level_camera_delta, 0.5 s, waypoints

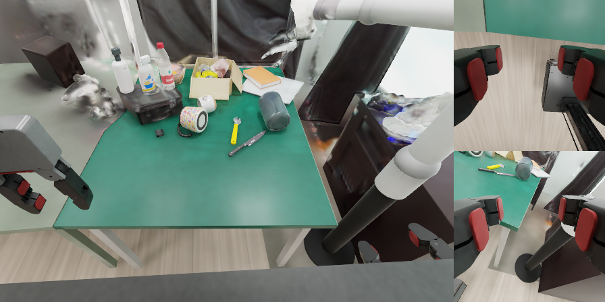R 414 557 195, -7 37 93, 91 -35 21, 106. L -457 545 294, 0 100 -1, 100 0 6, 106. Base. Head -3 48. Camera 764, 0 74 67, 100 0 0

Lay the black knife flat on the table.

R500500500500500500500 L500500500 B524507500 E500499
